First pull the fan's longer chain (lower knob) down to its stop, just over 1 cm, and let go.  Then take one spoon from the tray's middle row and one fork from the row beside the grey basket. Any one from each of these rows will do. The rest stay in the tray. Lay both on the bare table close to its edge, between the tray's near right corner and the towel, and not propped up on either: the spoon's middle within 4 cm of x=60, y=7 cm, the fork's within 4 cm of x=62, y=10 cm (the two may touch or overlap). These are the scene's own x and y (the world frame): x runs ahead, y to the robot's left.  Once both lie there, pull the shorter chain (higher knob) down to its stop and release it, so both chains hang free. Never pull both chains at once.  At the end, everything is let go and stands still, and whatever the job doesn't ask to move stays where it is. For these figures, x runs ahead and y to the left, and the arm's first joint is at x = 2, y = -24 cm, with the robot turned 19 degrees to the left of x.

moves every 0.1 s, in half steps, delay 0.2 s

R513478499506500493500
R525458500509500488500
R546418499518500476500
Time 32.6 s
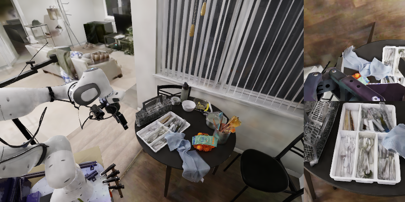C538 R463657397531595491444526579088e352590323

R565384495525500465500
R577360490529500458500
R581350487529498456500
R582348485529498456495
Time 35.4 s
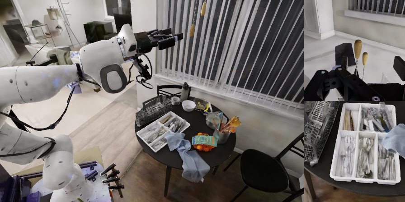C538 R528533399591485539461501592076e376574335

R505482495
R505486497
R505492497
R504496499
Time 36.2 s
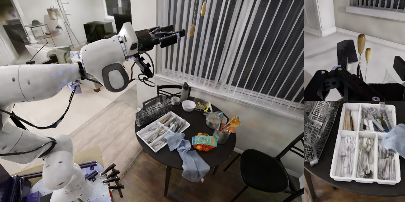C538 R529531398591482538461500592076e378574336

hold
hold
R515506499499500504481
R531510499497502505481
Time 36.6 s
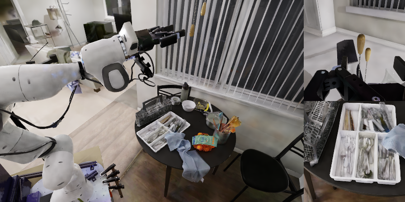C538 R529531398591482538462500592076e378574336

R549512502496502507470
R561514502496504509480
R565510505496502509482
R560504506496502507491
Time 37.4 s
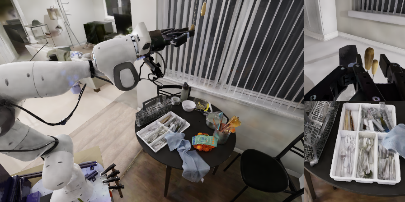C538 R541533400592486536463500593031e387572340

R508500502497500503471
R504502501497500503481
R502502500497500503485
R502502500497500503485
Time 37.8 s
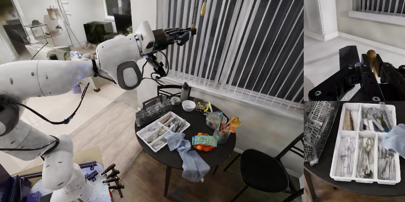C538 R541532400592486536463500593016e388571340

R502502500497500503485
hold
hold
hold
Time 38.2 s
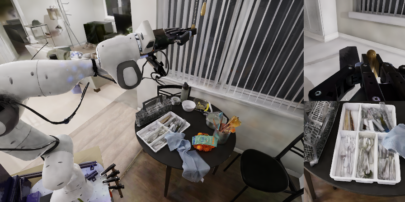C538 R542532400592487536463500593016e388571340

hold
R500510500
R498518500
R498524501
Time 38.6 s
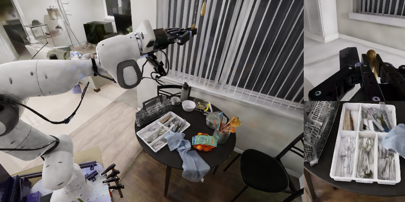C538 R542532400592487536464500593016e388571340

R498526501
R498532501
R498538501
R498544501
R498546501
R498544501
R498542501
R498540501
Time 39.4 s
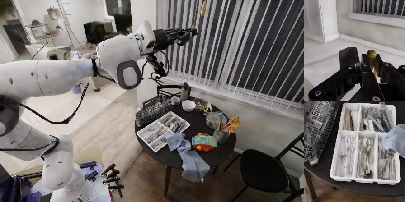C538 R542533400592487536463500593016e388571340

R498538501
R498534501
R498524500
R500522500
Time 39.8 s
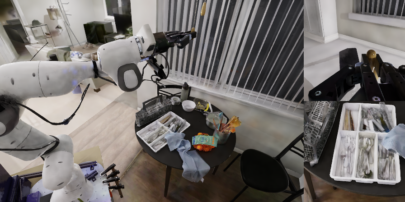C538 R542535400592486536463500593016e388571340

R502522500
R502522500
R502522500
R502522500
R502522500
R502522500
R502522500
R502522500
R502522500
R502522500499500506517
R502522500499500506517
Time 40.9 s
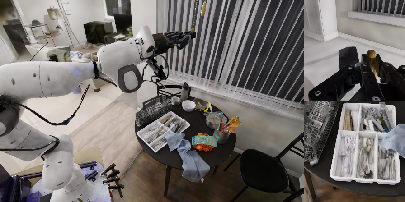C538 R542535400592485536463500593016e388571340

R502522500499500506517
R498508500500500502508
R494484499
R492474498
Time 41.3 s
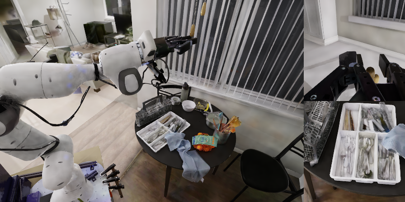C538 R543541400592489537463500593033e388571340

R494476499
R496480499
R500486500
R504492501
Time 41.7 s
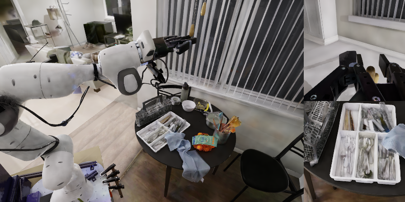C538 R541539400592488537463500593033e388571340

R506498501
R493516496
R481530493
R474540490
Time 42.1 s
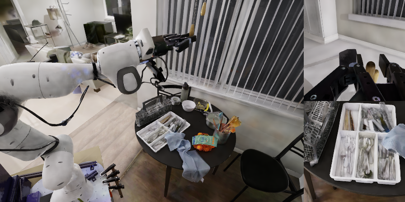C538 R541538400592487537463500593033e387571340

R472536489
R468534488
R468532486
R468530486
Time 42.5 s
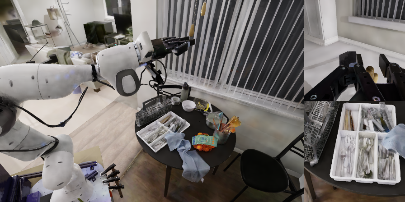C538 R540542399592489537463500593033e386572339

R470530487
R472528487
R472526487
R474526488
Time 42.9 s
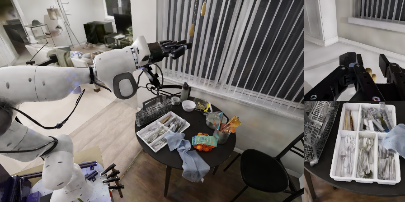C538 R537545398592489537463500593033e383572338

R476522488
R480518489
R482514491
R485510492
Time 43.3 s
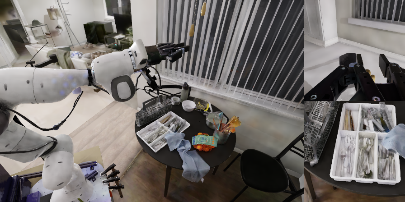C538 R536547398592489537463500593033e381573337

R487508493
R487508493
R487508493
R489508493
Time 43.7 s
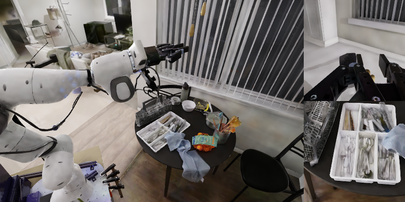C538 R535547398592489537463500593033e381573337

R493506494
R497504495
hold
hold
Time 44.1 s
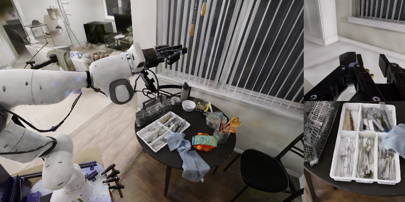C538 R534548397592488537463500593033e380573337

hold
hold
hold
hold
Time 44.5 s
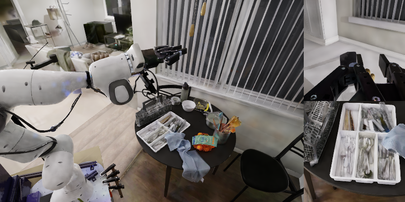C538 R534548397592487537463500593033e380573337

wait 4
R506504510500500502500e505498503
R518524529496496507500e518494509
R536556562490492514500e539490516
R558598600484488523500e566484526
R576638636480482532500e593482539
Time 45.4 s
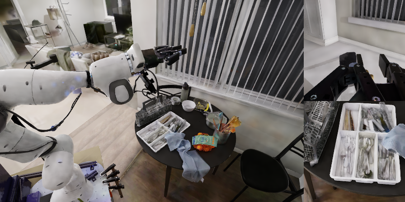C538 R534551399592490538462501593033e382573338

R585676669478478540500e622482550
R590714690475476545500e644488560
R571656639481484535500e616494547
R565682647481484537500e627502553
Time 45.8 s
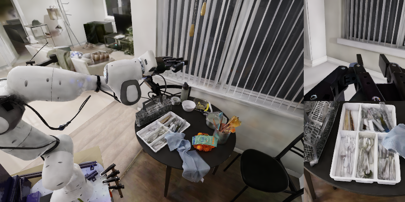C538 R543576420588511546453504588033e393571343

R554724661475482543500e639514563
R539676627481486535500e609514549
R532718638478486540500e629528560
R521764643471486544500e643546572
